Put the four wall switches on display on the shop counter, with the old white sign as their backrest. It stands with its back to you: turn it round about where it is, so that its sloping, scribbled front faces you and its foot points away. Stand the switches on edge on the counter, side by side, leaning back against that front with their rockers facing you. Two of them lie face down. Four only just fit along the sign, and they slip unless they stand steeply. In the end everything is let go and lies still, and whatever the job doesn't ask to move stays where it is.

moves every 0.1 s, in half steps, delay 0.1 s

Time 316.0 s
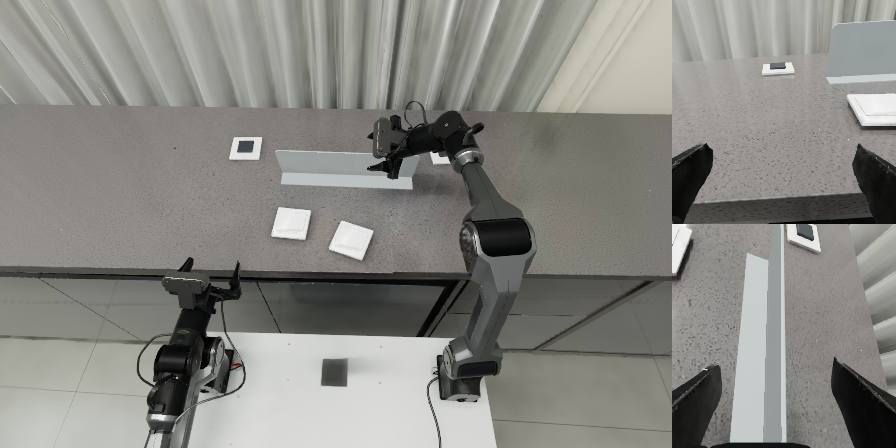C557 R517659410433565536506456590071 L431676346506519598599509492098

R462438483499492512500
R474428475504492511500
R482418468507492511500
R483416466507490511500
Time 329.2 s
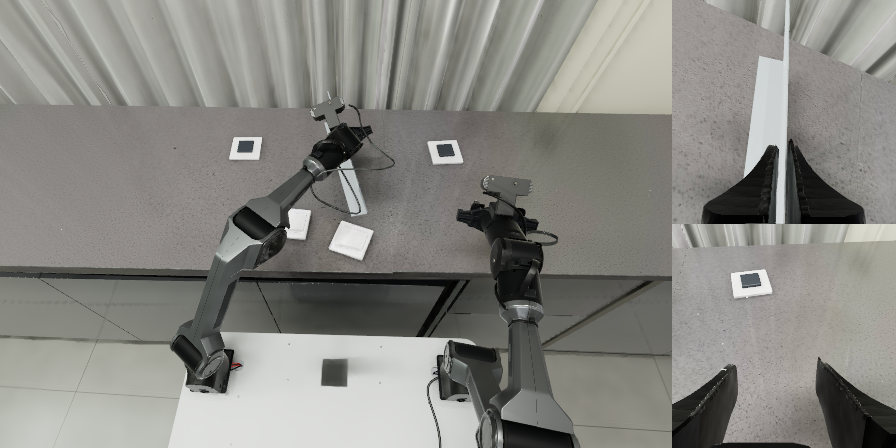C557 R578652366518553583598496481050 L503668432501567574595476520005

L500492500
L500484500
L500476500
L498456499
L498436499503500500496
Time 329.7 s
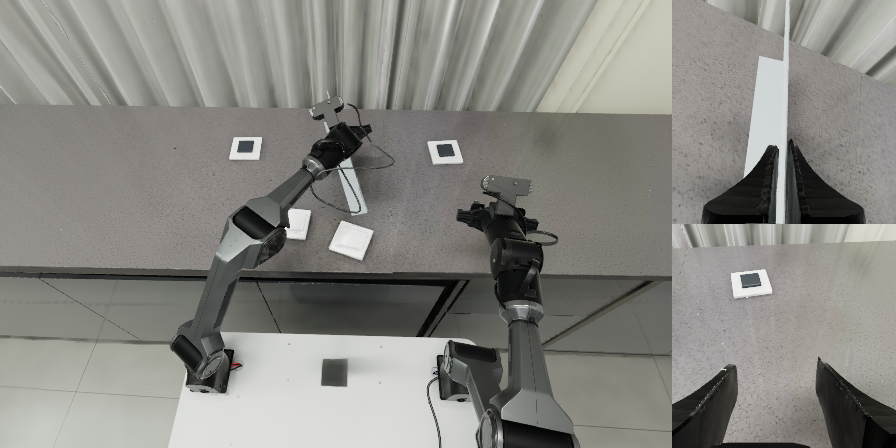C557 R578652366518553583598496481050 L503667433501567574594475521005

L499442494503506502496
L502456491502514504496
L506470482501534511496
L508468473502550517496
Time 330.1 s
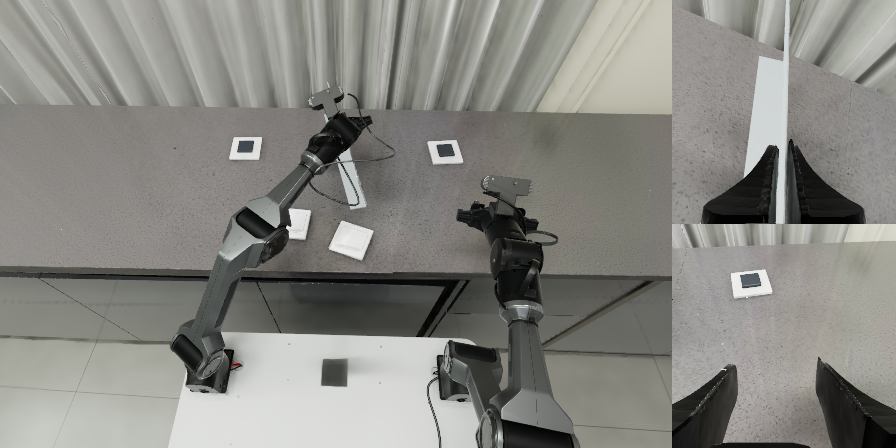C557 R578652366518553583598496481050 L502661432503567574596477518005

L513460464507570521496
L518454461511582521496
L520456458516588522496
L523462457518590522496
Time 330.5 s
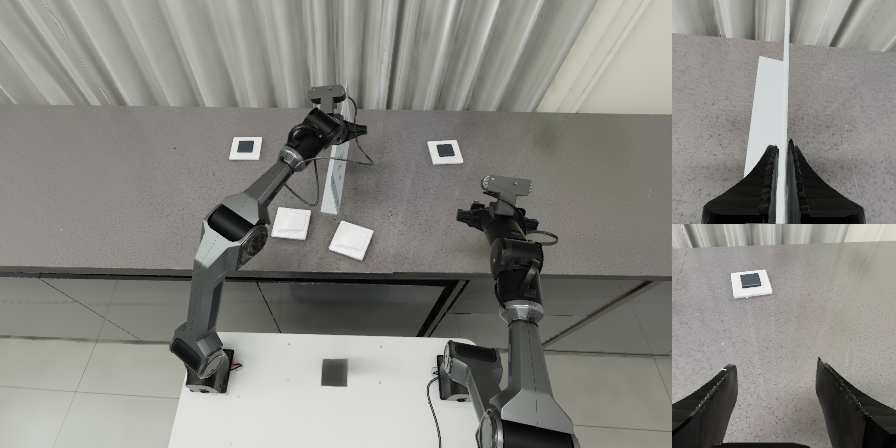C557 R578652366518553583598496481050 L502658426521570568598489482005

L524470456520590520496
L527474455521590516496
L530480455523590513496
L531486453523590510496
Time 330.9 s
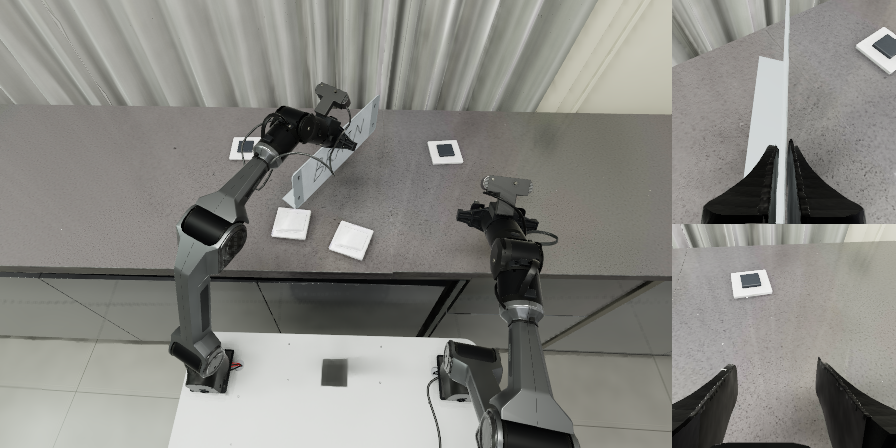C557 R578652366518553583598496481050 L502656420543571556577504436005

L531494451525590507496
L532500446523590503496
L532502446521588499496
L533502445519586495496
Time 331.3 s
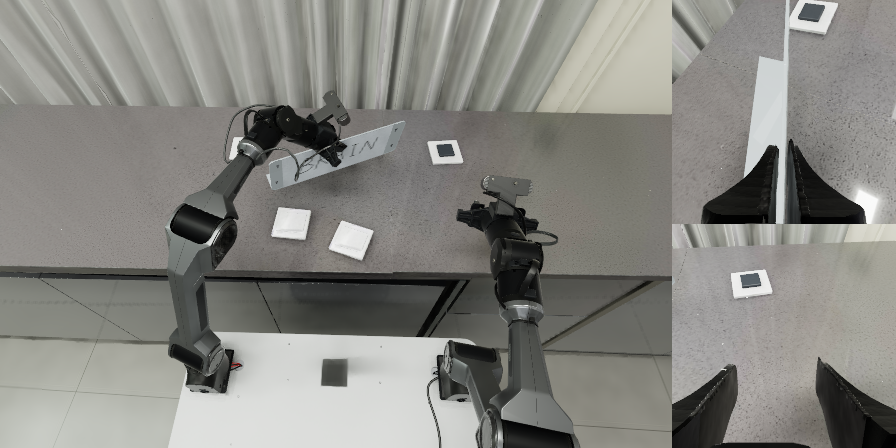C557 R578652366518553583598496481050 L502658413559571538535519408005

L535504451515572491496
L536502460510558487496
L535492471502536481496
L533484477498522480496
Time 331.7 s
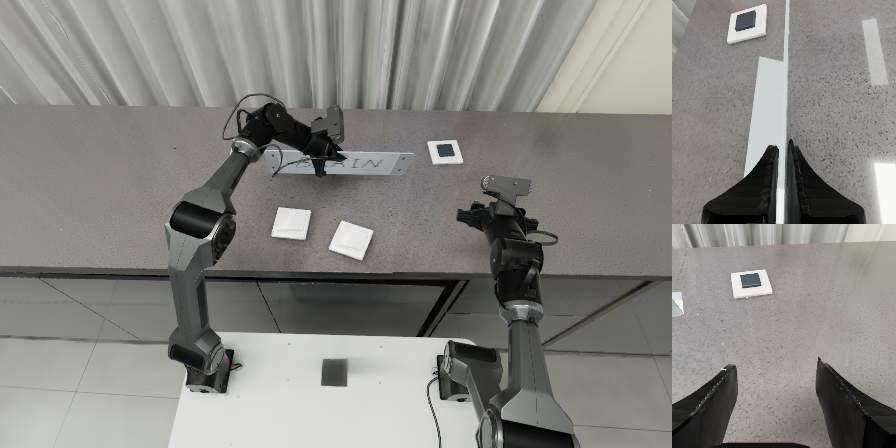C557 R578652366518553583598496481050 L502661408567571521499530405005

L533480480493512479496
L532480482490510480496
L532480482490508480496
L532480482489508479496
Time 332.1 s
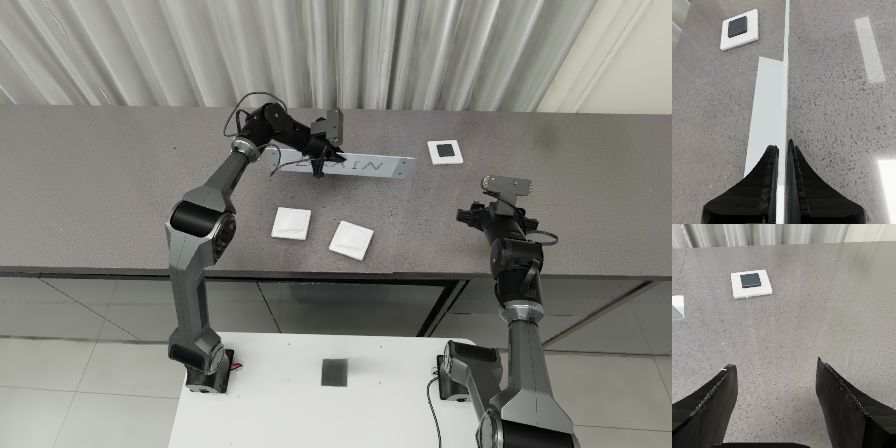C557 R578652366518553583598496481050 L502661407568570519494532405005

L529480485489506481496
L525482487492504484496
L517484491494502488496
L512490494496500492496
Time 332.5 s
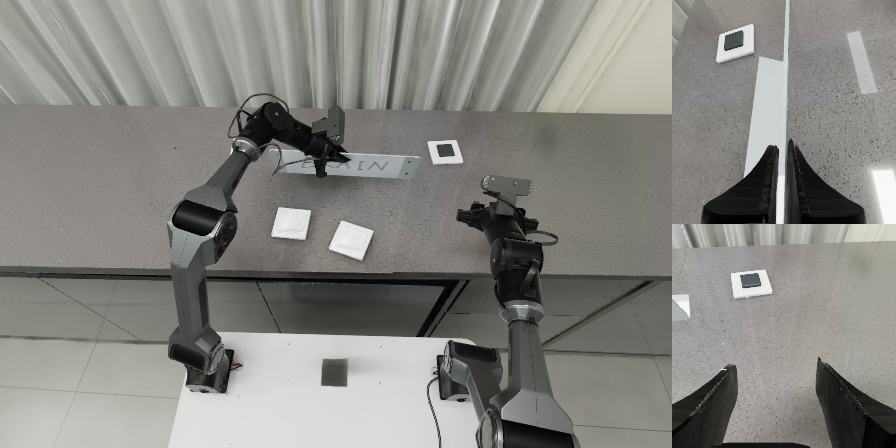C557 R578652366518553583598496481050 L505660406573567515494529404005

L508494496
L505498496
L502498497
hold
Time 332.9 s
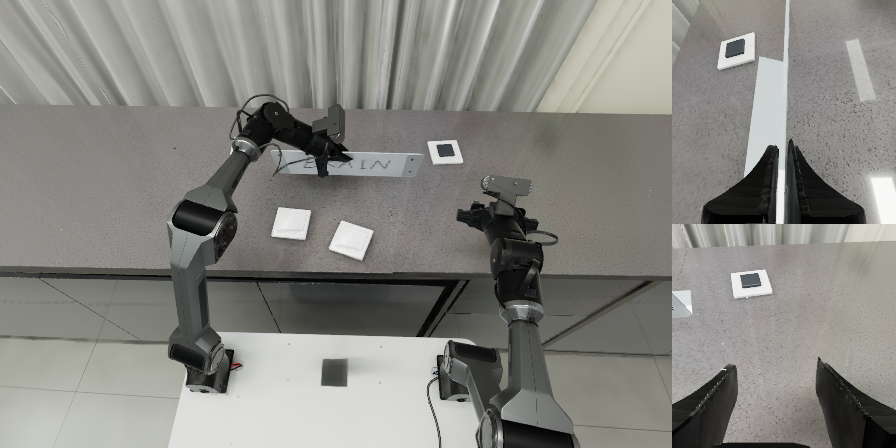C557 R578652366518553583598496481050 L506659406574565515494528404005

hold
L501504498
L501510498497500500496
L501524498494500501496
L500538500492500501496
L500550500490500503496
L499554502490500503496
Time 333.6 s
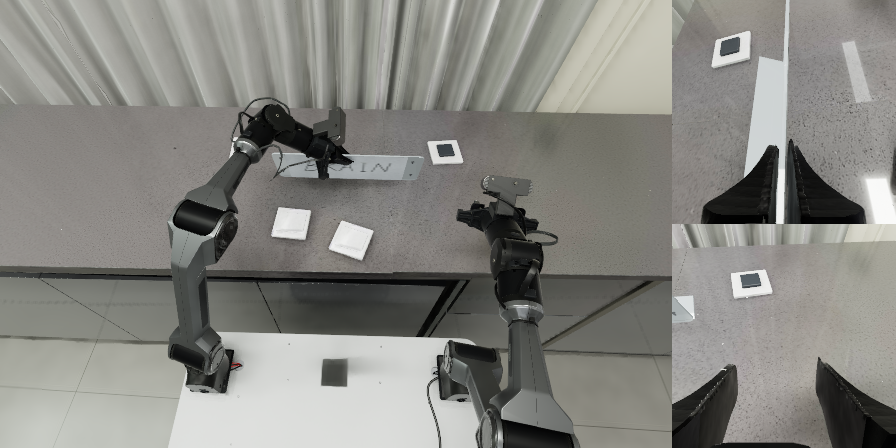C557 R578652366518553583598496481050 L506661405574566512494525403005

L498542503493500502496
L499530504
L498516503
L498508503
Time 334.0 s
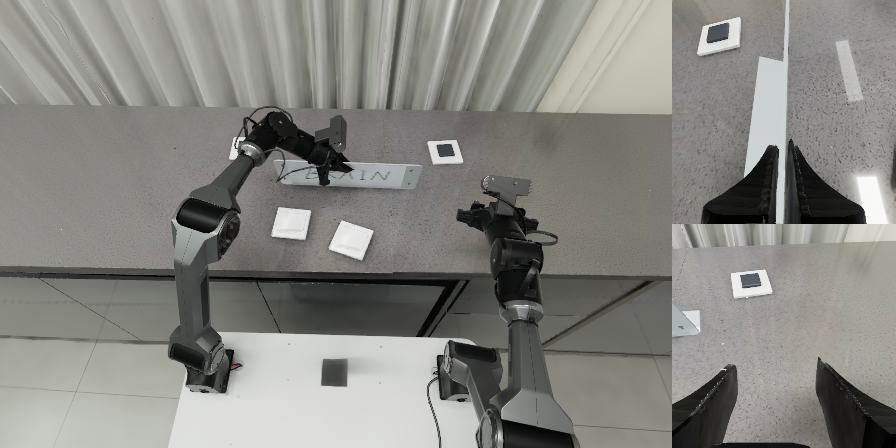C557 R578652366518553583598496481050 L507667405574567510494521403005

L496506512500500503514
L497504520502500504511
L496502535506500502507
L495510542505500504500
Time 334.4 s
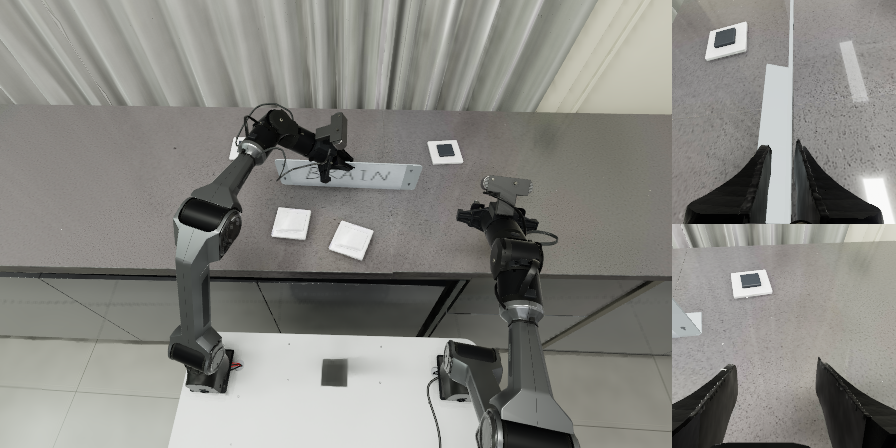C557 R578652366518553583598496481050 L508665407575566512494525403015

L493520548506500505515
L491526551508498506515
L488526541505498506533
L489526534504498505526
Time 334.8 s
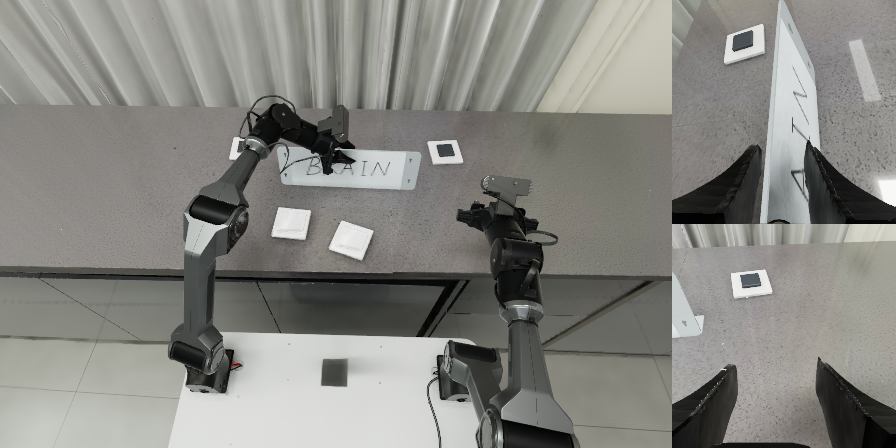C557 R578652366518553583598496481050 L509666415575564516494530405035

L488520521502500504513
L489518511
L488514506
L488512503
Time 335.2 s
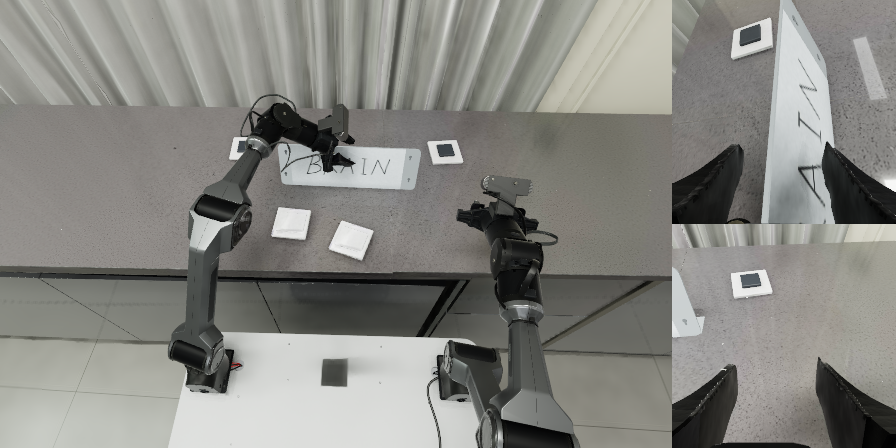C557 R578652366518553583598496481050 L508668418575564517494531405054

L489510501
L489512501
L490510503
L494510501
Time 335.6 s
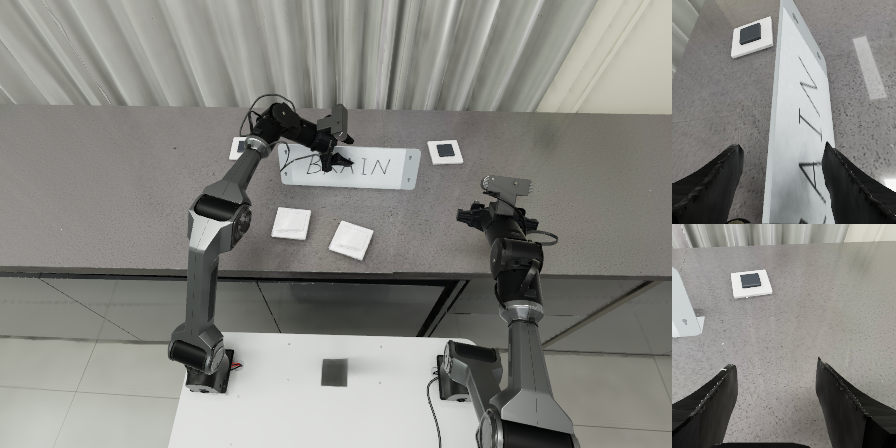C557 R578652366518553583598496481050 L508668418575564517494531405054

L496508499
hold
hold
hold
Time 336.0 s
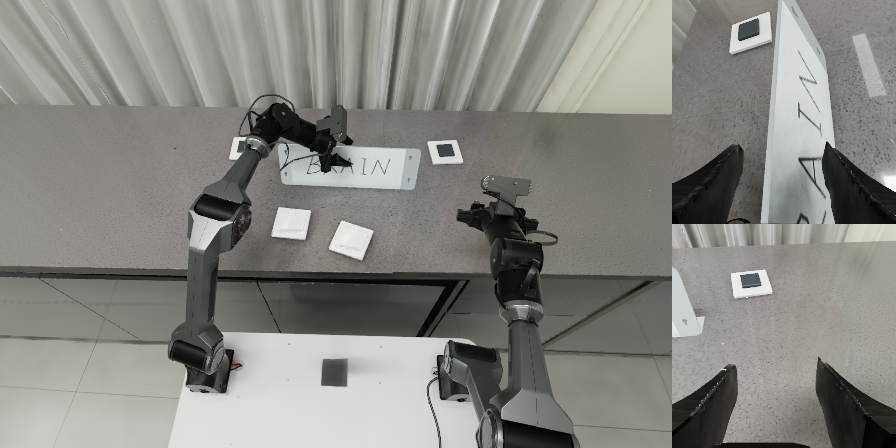C557 R578652366518553583598496481050 L507669418574565517494531405054

hold
hold
hold
hold
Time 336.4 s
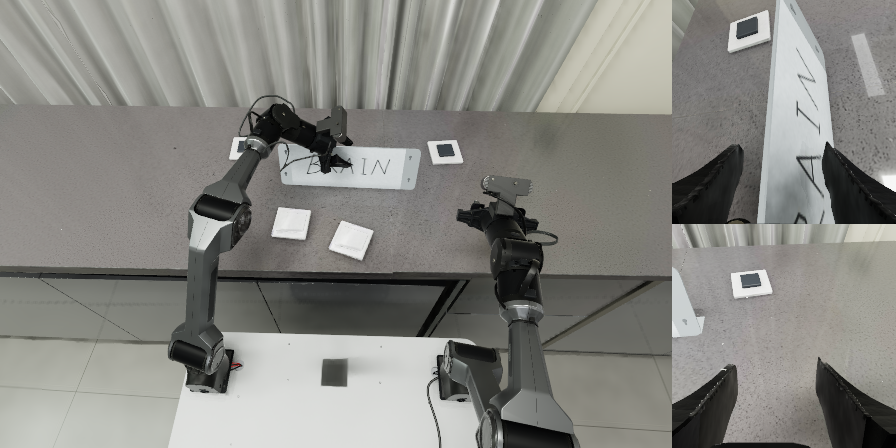C557 R578652366518553583598496481050 L507669418574565516494531405054

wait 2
R489502507496494499540 L497486500504500501500
R480504512493488499540 L493478499507500501500
R433510534478466496533 L482446496516498499500
R392520550463444492513 L475420493521498499500
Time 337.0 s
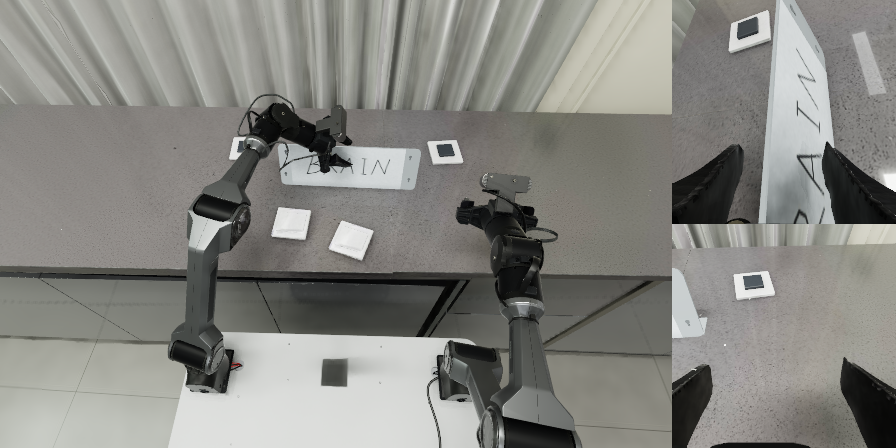C557 R576651367515554583599495485089 L506668418574566517493532406054

R350530553454426487500 L462400500524490498500
R328536546452414483500 L451394507522480497500
R315540523455410483500 L414394509512454494500
R309540504457408484500 L382394512502432491500
